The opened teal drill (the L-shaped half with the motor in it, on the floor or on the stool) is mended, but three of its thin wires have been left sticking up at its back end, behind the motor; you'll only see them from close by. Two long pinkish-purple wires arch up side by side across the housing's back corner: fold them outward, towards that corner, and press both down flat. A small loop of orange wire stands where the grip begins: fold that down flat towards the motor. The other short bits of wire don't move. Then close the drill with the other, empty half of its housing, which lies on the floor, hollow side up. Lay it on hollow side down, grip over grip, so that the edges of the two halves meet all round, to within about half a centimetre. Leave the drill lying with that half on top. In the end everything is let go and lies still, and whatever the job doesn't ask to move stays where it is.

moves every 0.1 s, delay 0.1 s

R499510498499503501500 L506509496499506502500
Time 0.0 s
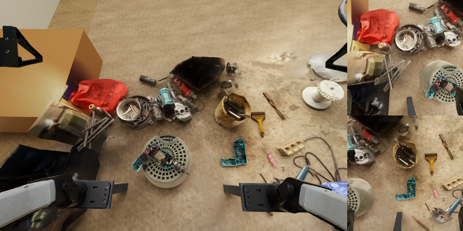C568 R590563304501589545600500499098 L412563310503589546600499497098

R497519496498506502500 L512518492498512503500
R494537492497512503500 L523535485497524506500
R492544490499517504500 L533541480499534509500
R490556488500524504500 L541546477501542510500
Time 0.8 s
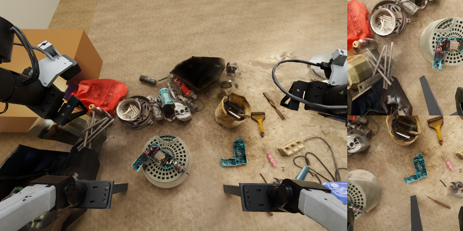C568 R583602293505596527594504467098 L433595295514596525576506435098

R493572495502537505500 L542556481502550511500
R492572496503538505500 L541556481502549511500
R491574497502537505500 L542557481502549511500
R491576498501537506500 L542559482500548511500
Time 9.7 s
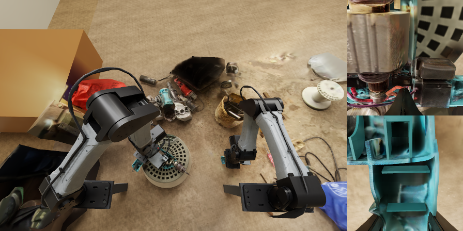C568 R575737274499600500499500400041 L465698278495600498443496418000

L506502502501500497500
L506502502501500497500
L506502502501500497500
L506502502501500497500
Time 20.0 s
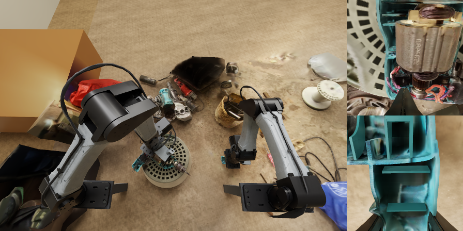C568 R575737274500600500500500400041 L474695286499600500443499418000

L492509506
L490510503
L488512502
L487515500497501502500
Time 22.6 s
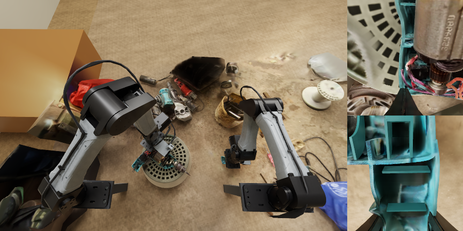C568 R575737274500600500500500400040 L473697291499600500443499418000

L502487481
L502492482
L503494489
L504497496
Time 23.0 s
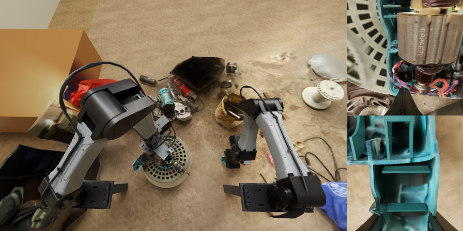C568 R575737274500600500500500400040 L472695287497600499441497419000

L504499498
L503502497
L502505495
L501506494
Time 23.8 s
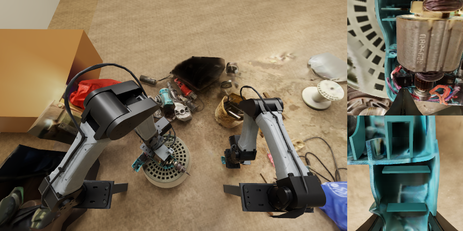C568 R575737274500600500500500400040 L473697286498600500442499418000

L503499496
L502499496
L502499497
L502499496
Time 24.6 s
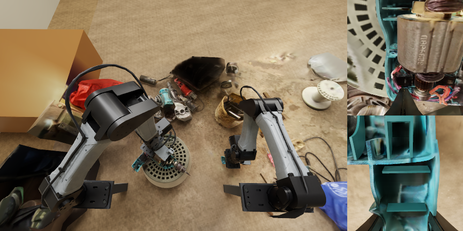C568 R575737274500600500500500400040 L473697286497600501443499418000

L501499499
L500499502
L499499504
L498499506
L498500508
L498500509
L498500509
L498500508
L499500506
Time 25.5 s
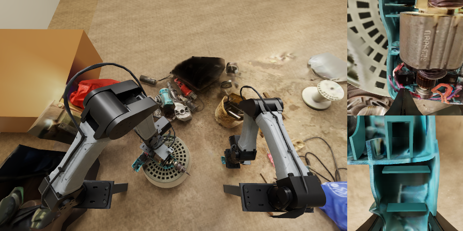C568 R575737274500600500500500400040 L472697287498600500443499418000

L500500506
L499500504
L498500500
L497501497
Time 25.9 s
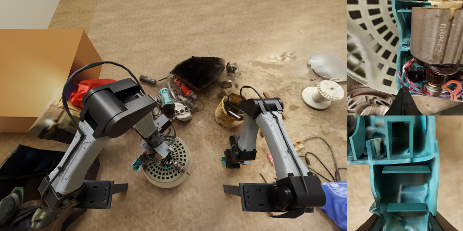C568 R575737274500600500500500400040 L473697290499600501443501418000

L497501496
L497501496
L498500498
hold
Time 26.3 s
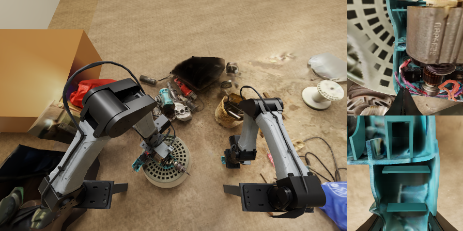C568 R575737274500600500500500400040 L472697289499600500442499418000

hold
hold
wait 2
L503493503500496500500
L505486506500492500500
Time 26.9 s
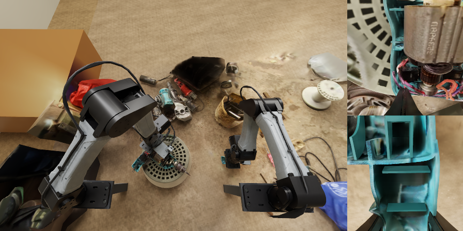C568 R575737274500600500500500400040 L472697289498600499443498418000

L506481505500485500514
L507477505501479499510
L509477504502474498527
L509479503503472497518
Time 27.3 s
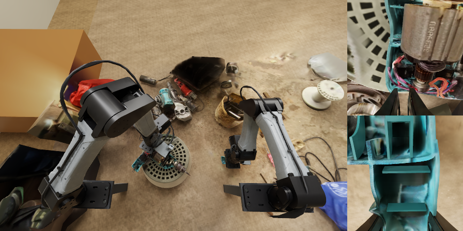C568 R575737274500600500500500400040 L472695289496600497455496411019

L506486500503471498511
L503491497502470499500
L504495499502470499500
L505498501503471498500
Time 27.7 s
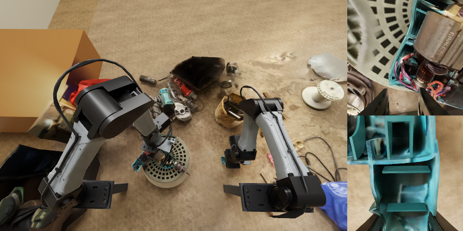C568 R575737274500600500500500400040 L472693288497600497478496402030

L505499501503478498500
L505501501502485498500
L505504501502490498500
L505507501502492498500
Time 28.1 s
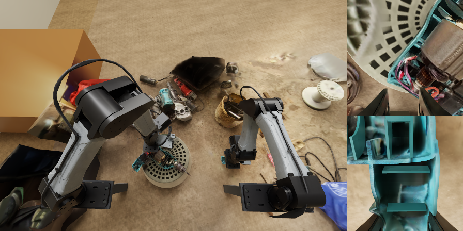C568 R575737274500600500500500400040 L472694288497600497498497400030

L505508502503494498500
L507505503503496498500
L510502506504498497500
L510500507504498497500
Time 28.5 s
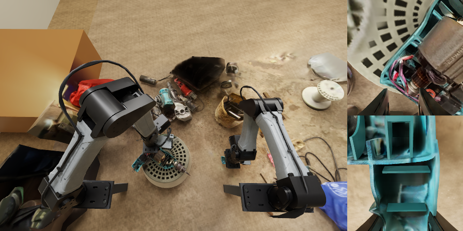C568 R575737274500600500500500400040 L470695287496600495503495400030

L510500506504499497500
L509500505504499497500
L509500505504499497500
L508500504503499497500
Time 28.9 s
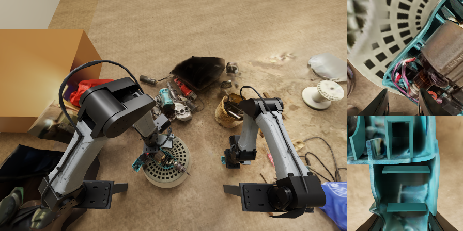C568 R575737274500600500500500400040 L471695288497600496503497400030

L505500503
L502500502
hold
hold
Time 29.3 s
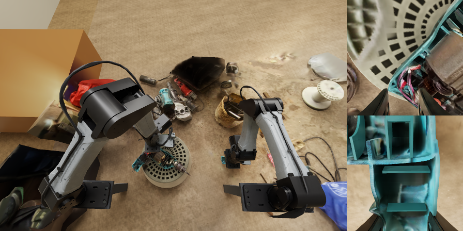C568 R575737274500600500500500400040 L473696289499600499504499400030

hold
L498500499
L498500498
L498500498
L498500499
L498500499
hold
L499500499
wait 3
L499500499
hold
hold
L499503498
L499506498
L499507498
L500509499
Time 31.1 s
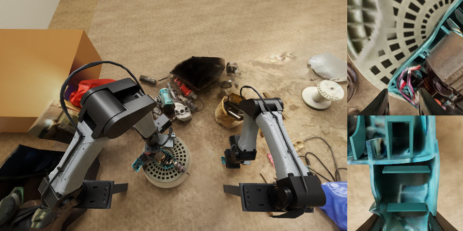C568 R575737274500600500500500400040 L473696289499600498504498400030

L502509501
L504507503
L505505503
L506503503
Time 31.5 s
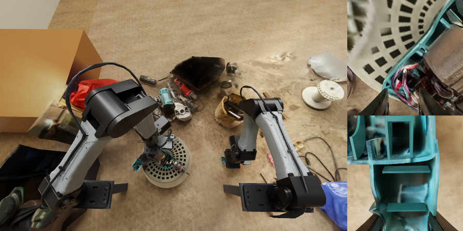C568 R575737274500600500500500400040 L471698288497600498504498400030

L507503504
L507503504
L507502504
L507502504
L507501503
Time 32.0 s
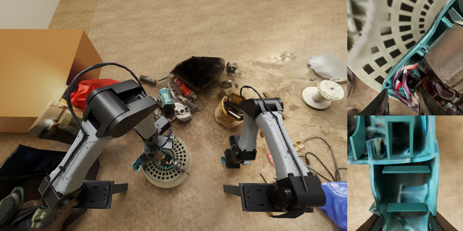C568 R575737274500600500500500400040 L471698288497600498504498400030

L507501503
L508500507
L509499510
L509499510
L508499512
L507499514502501497500
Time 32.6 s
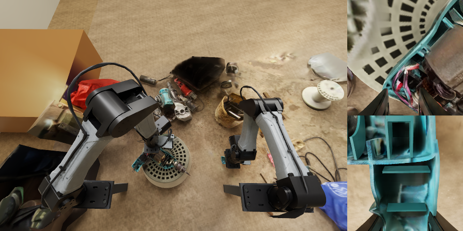C568 R575737274500600500500500400040 L471698288496600497504498400030

L506499516502501497500
L504500516
L500501515
L499500513
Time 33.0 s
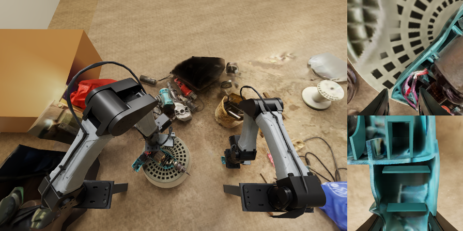C568 R575737274500600500500500400040 L473699290498600498504498400030

L500499511
L500499509
L500499508
L500499508
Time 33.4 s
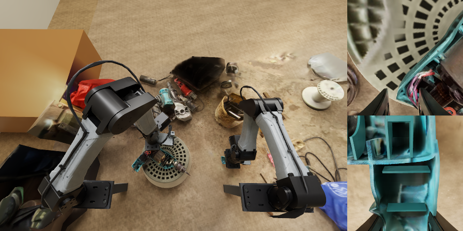C568 R575737274500600500500500400040 L473699291499600498504498400030

L499498508
L499498507
L499499505
L499499504
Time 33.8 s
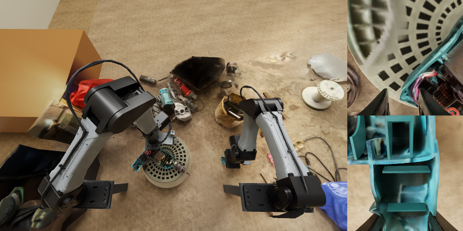C568 R575737274500600500500500400040 L473699292500600498503498400030

L499499503
L498499501
L498499499
L499499498
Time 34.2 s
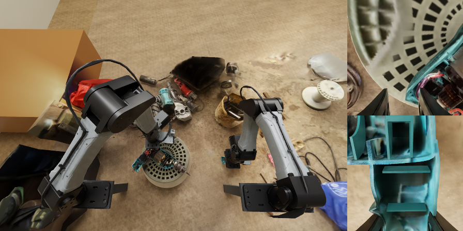C568 R575737274500600500500500400040 L473699294500600499503499400030

L499499498
L499499498
L499499498
L499499498
L499500497
L499500498
L499500498
L499500498
L499500498
L499500498
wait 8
L500502501
L501505502
L501506502
L501506501
L501506501
L501505501
L501505501
L501506501
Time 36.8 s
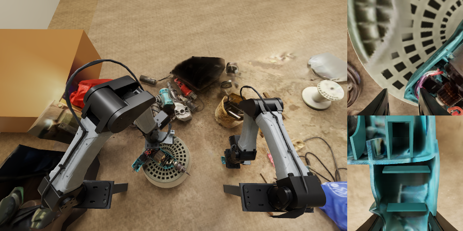C568 R575737274500600500500500400040 L472699293499600499503499400030

L501505502
L502503502
L502502502
L502501501
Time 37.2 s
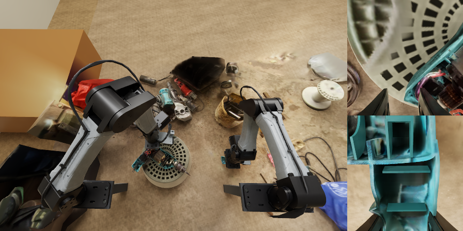C568 R575737274500600500500500400040 L472700293498600499503499400030

L502501502
L502500501
L502500501
L502500501
L502500502
L502500502
L502500501
L502500501
L502500501
L502500502
L501500501
hold
R493492503502498506490 L503495503
R487485507505496511490 L504490504
R475468514511490521490 L504482504
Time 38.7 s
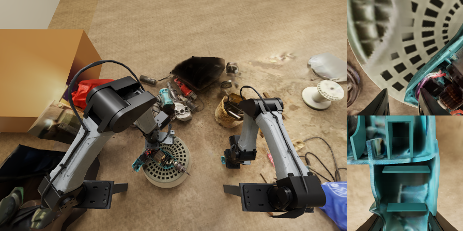C568 R575736273498600500501500400040 L472700293498600499503499400030

R467453526518486528490 L505474505
R463434540530481531490 L508464508501498496500
R462422549539477532490 L512455511501496493500
R462415552546475530490 L524462524502491483508
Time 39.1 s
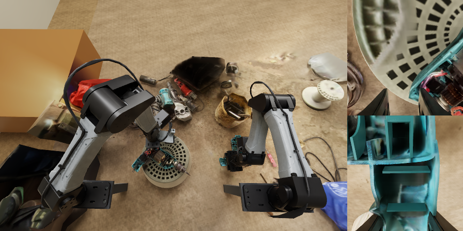C568 R568723271475597507509509401040 L474697295500600501503501400030

R463413554549473529490 L533474535501485475508
R462416562552472528490 L541480551502482466513
R462416568555471527490 L553477568505481459509
R460422575556470526490 L555470577508484454513
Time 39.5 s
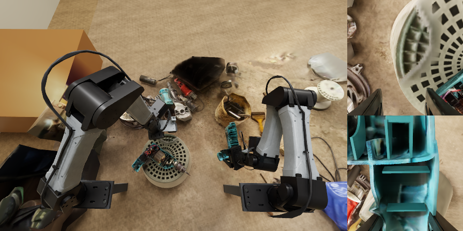C568 R558703280447580528520545413040 L482690307522597505518501402044

R458425575555469526490 L550465577508487452509
R456437581553469524490 L540455574509491452514
R455446589553468523490 L534445575511494451510
R456459591549469520490 L522432573515499450515
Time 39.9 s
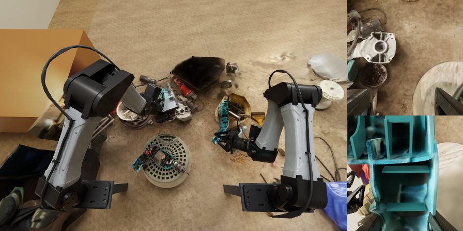C568 R548690301424550541524580445040 L493683332558579520534499406061

R459469587543471518490 L513424570518503450511
R454474572534473515490 L496417559522510453518
R448481555526474513490 L483413550526514455512
R439478538520473512490 L474419531527519463515
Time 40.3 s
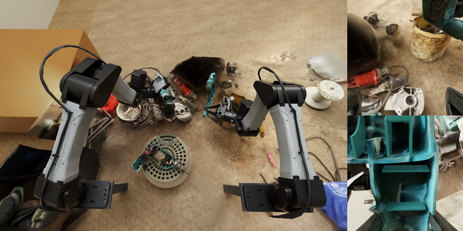C568 R533683336408520534519598494040 L492665357587536533536498407085

R434473534519473511490 L469428516528521471509
R437467526518475510490 L475445500523520481508
R442464520517477509490 L482458493519517488500
R457471509513482507490 L492473490513513493500
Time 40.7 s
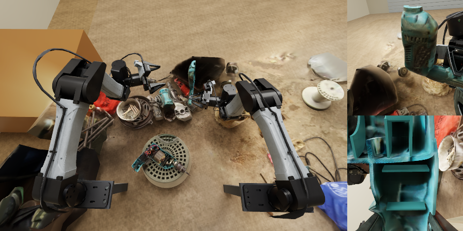C568 R515677347402508516510599512040 L482650364596508527526511404096

R470478502510485506490 L499482491508509496500
R485488496507490504490 L501489493505506498500
R494492495506493503490 L501492495503504499500
R498493495506495502490 L501494497502502499500
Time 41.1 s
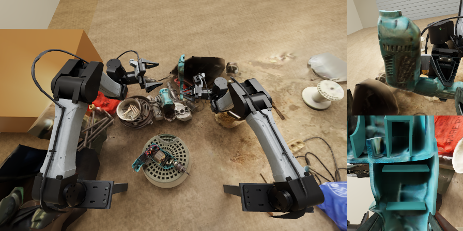C568 R506673350400503506504598517040 L481646362598503520519517403097

R498491496507495502490 L501494498
R498490497508496502490 L501495499
R498490498508496502490 L500496500
R498490499508497502490 L500498500
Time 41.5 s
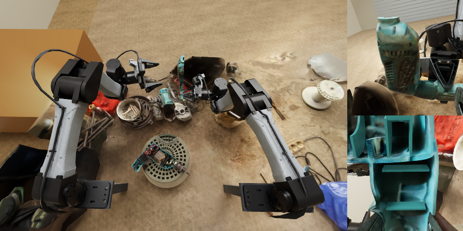C568 R505673349400502504503598517040 L481645362598502519518518403097

R498491500508498502490
R498494499506499501490
R499497499504499501490
hold
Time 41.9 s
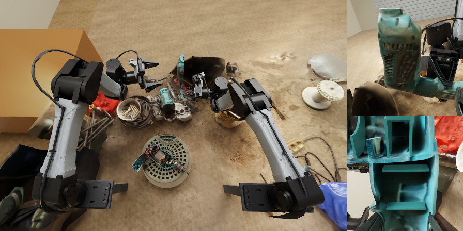C568 R505670349400501502501597523040 L481645362598501518518518403097

hold
hold
hold
hold
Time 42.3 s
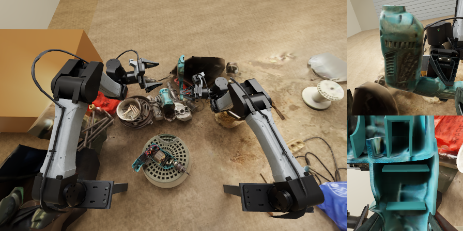C568 R505670349400500501501597525040 L481645362598501518518518403097

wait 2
L508501504500503500500
L516502507500506500500
L524504511500509500500
L531512508497511501500
L532520504493511502500
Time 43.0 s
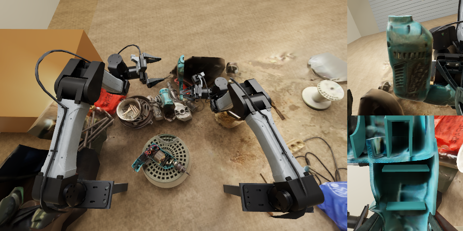C568 R505670349400500501501597525040 L485641366599499514514525404097

L530522503492511502500
L527521502492509502500
L525519502493508502500
L523517499493506502500
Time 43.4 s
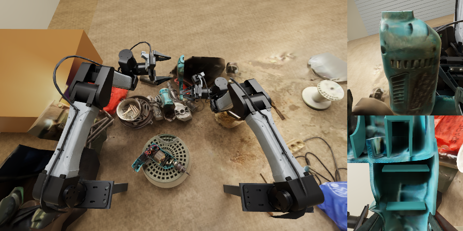C568 R505670349400500501501597525040 L494643369600500505504524403097

L522516498494504502500
L516515497494503502500
L514515497495502502500
L512514498496501501500
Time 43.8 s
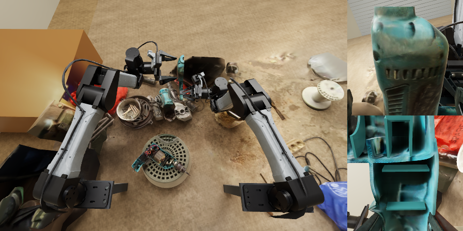C568 R505670349400500501501597525040 L500644369600501500500521402097

L512513499497500501500
L511513499497500501500
L511512499496500501500
L512511500497499501500
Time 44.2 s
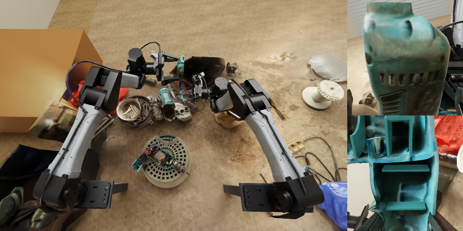C568 R505670349400500501501597524040 L503645368600500498498522402097

L512511501496498501500
L511512501496498502500
L508512502496498502500
L505512502496498501500
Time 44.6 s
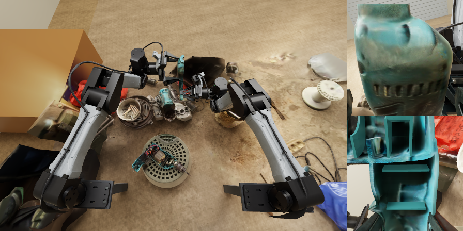C568 R505670349400500501501597524040 L505645367600501498497521402097

L503510503497498501460
L503510503498498501460
L503510502497498501479
L503509503497497501487
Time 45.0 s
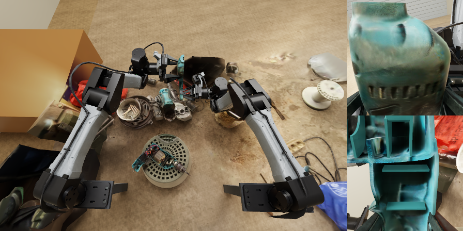C568 R505670349400500502501597524040 L505645367600501497497521402071

L502509503497497501487
L502509503498497501487
L502508502498498501490
R500498499 L502506502498498501490
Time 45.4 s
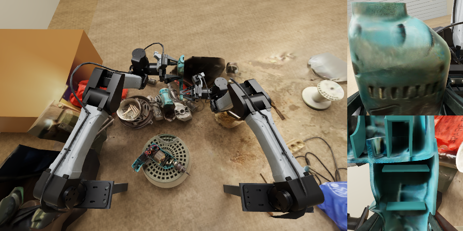C568 R505671349400501502501597523040 L505646367600501497497520402071

R499497500 L502505502
R499496500 L502504502
R499496500 L502503502
R499496500 L501503502
